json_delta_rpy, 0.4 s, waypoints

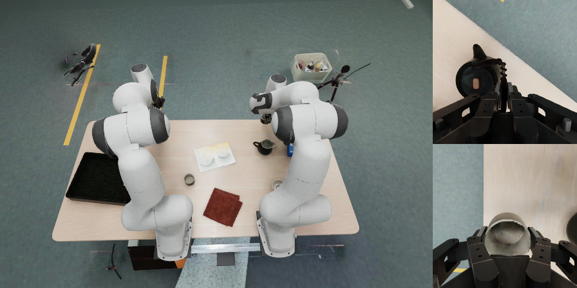R 580 -268 90, 2 0 -100, -100 0 -2, 54. L 603 357 158, 2 0 -100, 59 -81 1, 8. Camera -175 28 1186, 48 0 -88, -3 -100 -2

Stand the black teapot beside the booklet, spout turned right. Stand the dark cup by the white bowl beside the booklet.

{"right": {"position": {"x": -11.7, "y": 0.9, "z": 10.1}, "rotation": {"roll": 0.0, "pitch": 1.2, "yaw": 0.0}, "grip": 0.16}, "left": {"position": {"x": -10.7, "y": -0.1, "z": 23.5}, "rotation": {"roll": -0.1, "pitch": 0.8, "yaw": -1.0}, "grip": 0.01}}
